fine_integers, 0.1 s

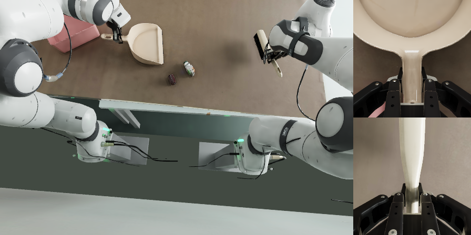R 377 -445 89, -1 1 -100, 27 -96 -1, 21. L 440 295 80, -2 4 -100, -99 -13 1, 29. Camera -163 -24 926, 25 1 -97, 8 -100 1
37673,-44453,8890,-31030,-4253,59,2122,43956,29518,8007,-23472,20562,621,2923

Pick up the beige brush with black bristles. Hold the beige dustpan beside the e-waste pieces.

34740,-41183,9567,-31152,-3215,70,30,39756,28742,8708,-23068,21271,8,12
